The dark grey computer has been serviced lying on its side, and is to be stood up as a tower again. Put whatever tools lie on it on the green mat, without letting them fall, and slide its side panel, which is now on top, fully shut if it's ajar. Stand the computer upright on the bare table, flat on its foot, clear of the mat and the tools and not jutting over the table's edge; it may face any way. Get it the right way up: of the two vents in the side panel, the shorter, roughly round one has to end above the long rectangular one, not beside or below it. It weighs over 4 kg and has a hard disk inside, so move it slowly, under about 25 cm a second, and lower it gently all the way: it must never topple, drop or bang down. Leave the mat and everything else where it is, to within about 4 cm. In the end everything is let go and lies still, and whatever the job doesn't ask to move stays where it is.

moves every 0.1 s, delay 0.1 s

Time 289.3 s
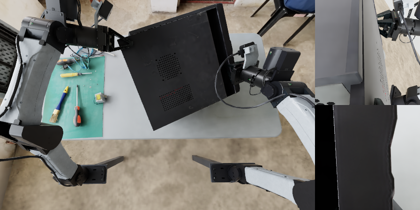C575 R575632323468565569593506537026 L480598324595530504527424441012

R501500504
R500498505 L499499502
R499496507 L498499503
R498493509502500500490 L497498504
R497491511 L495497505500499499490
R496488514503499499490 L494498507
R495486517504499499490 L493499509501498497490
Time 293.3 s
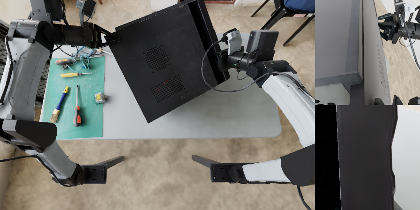C575 R564633336465567566590504544026 L468601331595528513531421447012

R498476521515499502490 L500488504508502496490
R498476520515499502490 L501487503509502497490
R498476519515499502490 L501485503509502497490
R498476519515499502490 L502485503510502497490
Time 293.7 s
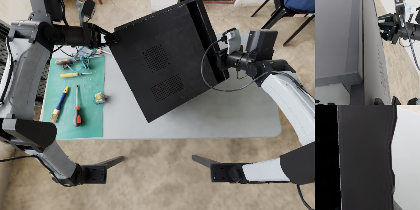C575 R563633337464566566589504545026 L468602332595528513531420449012

R498476519515499502490 L502485503510502497490
R498476519515499502490 L502485503510502497490
R498476519515499502490 L502485503510502497490
R498476519515500502490 L502485503510502497490
R498476519515500502490 L502486503510502497490
R498476519515500501490 L501486503510502497490
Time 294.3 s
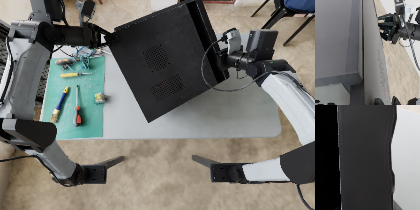C575 R563633337464566565589504545026 L468602332595528513531420449012

R498476518515500501490 L502486503510502497490
R500500500500500500490 L500500500500500500490
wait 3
R501500499 L501496499
R502501498501501500490 L502492498502501500490
R503502496502501500490 L503489498503501501490
R504503494503502501490 L504485497504502501490
R505503491503503501490 L505481496505503501490
R508504489504504500490 L507480496507504501490
R511506488503505498490 L508483498508505500490
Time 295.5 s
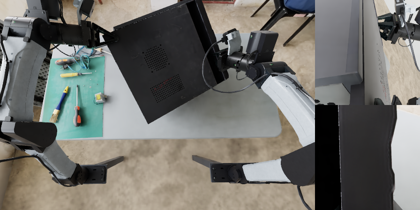C575 R563633337461564566588506546026 L468599330594530514533420449012

R515507488503507496490 L510488500508506499490
R518507488504508494490 L511493502509506498490
R521508487504509492490 L511496504509507498490
R522508487504509492490 L512497504510507498490
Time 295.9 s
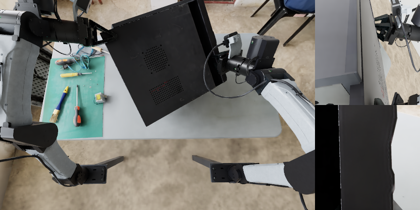C575 R561632334457559568588511547026 L469593327593533514535424445012

R523508486503510492490 L513495502510507498490
R523508485503510491490 L513496502510507498490
R524508484503510491490 L514495501510507498490
R524508483503510491490 L514494500510507498490
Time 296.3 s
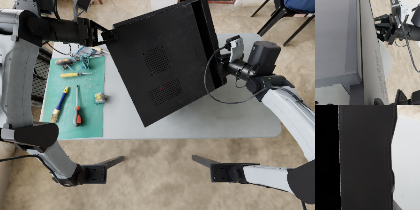C575 R562632331458556571589510545026 L470592325593533512534427441012

R523508483503510491490 L515493498511507499490
R523508484503510491490 L514492497511507499490
R522508484503510491490 L514491497511507499490
R522509485503510491490 L514490496511507499490
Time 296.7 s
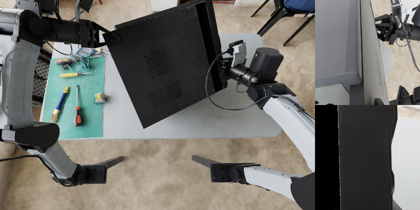C575 R564632327460553574590510542026 L471591323594534511532430437012

R522509486503510491490 L513490496512507499490
R521509487503510490490 L513491496512506498490
R521509488503510490490 L513492496512506498490
R521509488503510490490 L512492496512506498490
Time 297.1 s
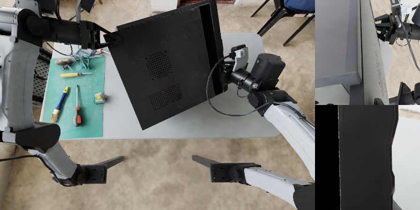C575 R565632324461552576591509541026 L473590321593535509532432434012

R520509489503510490490 L512491496513506499490
R520510490503510490490 L512491496513506499490
R519510491503510490490 L511491496513506499490
R519510493502509490490 L510491497512505498490
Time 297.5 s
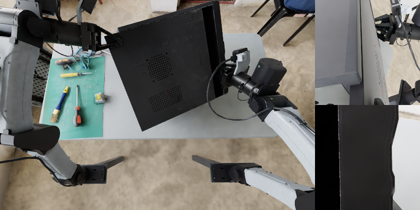C575 R565632321462550578592509539026 L474589319593535508530434431012

R518510495502509490490 L509492498511505498490
R517510496501508490490 L509492499511504498490
R517510497501508490490 L509492500511504498490
R517510497501508490490 L509492500511504498490
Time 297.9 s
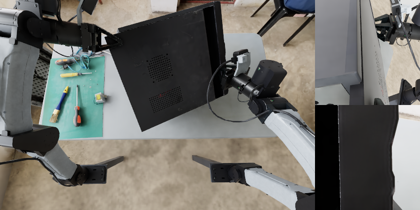C575 R566632320463549579592509538026 L474589319593535508530435430012

R517510497501508490490 L509492501510504498490
R516510499501507491490 L508492502510504498490
R515509501500507491490 L507493504509503498490
R514509503500506491490 L506492504508503498490
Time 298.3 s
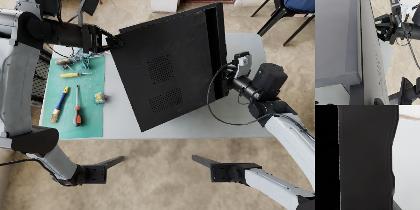C575 R566632318464548580593508537026 L475589318593535507529436429012

R513510504499506491490 L505492505508502498490
R514509504499506491490 L505492505508502498490
R514509504499506492490 L505492505508502498490
R514509504499506492490 L505492505508502498490
R513509504499506492490 L505492505508502498490
R512509504499505492490 L505492505508502497490
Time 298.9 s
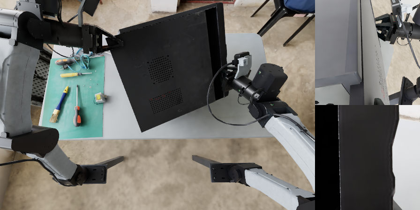C575 R566632318464548580593508537026 L475589317593535507530437429012

R512509504500505492490 L504493506508503497490
R512509504500505493490 L504493506507502497490
R511508504500504493490 L504493506507502497490
R511508504500504493490 L503494507507503496490
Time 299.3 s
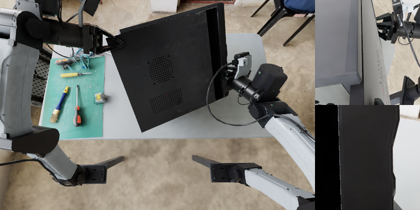C575 R567632318466549580593507536026 L475589317593537507530438428012

R511508504500504494490 L503494507507503496490
R511508504500504494490 L503494507507503496490
R510508504500504494490 L503493507506503496490
R510508504500504494490 L503493507506503495490
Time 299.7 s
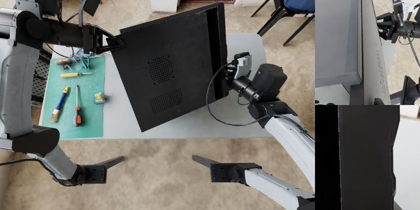C575 R567632318466549581593506535026 L475589317593537507531438428012

R510508504500503494490 L503493506506503495490
R510508504499503494490 L503493506506502495490
R510508503499503495490 L503493506506502495490
R510508503499503495490 L503494506506502495490
R510508503499503495490 L503494506506502495490
R509508503499503495490 L503493505506502495490
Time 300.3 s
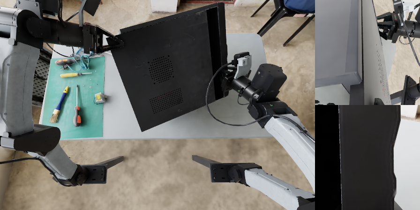C575 R567632318467549581594505535026 L475589317593537507530438427012

R508508502499503496490 L503491504506502495490
R507508501498502497490 L503489503506502495490
R506508501498502498490 L503488502506502495490
R506508500498502498490 L502487502506502495490
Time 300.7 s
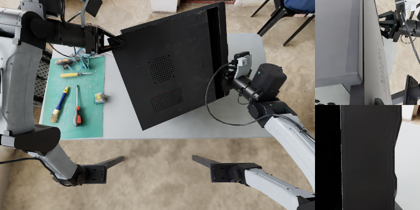C575 R568632319469548582594502534027 L475591318593537507530439427012

R505508500497502499490 L502486501506502495490
R505507499497502499490 L503485500506502495490
R505507499497502499490 L503485500506502495490
R505508499497502499490 L503485501506502495490
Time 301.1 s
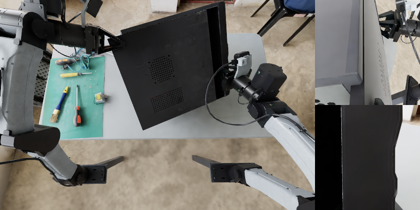C575 R568632319469548582594501535027 L475591319593537507530439427012

R505507499497502499490 L503485501506502496490
R505507499497502499490 L503485501506502496490
R505507499497502499490 L503485501506502495490
R505507498497503500490 L504484500506503496490
R506507496498503500490 L505483499507503496490
R507507495498504500490 L506482498508504496490
R507507493498505500490 L507482498509505496490
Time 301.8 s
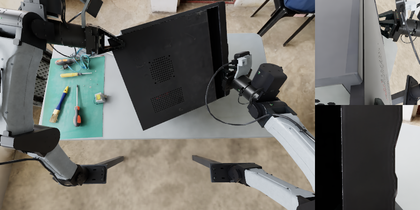C575 R568632319469548582594501535027 L476591318593537507530439427012

R508508491499505500490 L508481496510505497490
R508508489499506500490 L509480496511506497490
R508508487499507500490 L509481497513507496490
R508508487499507499490 L508481498513508495490
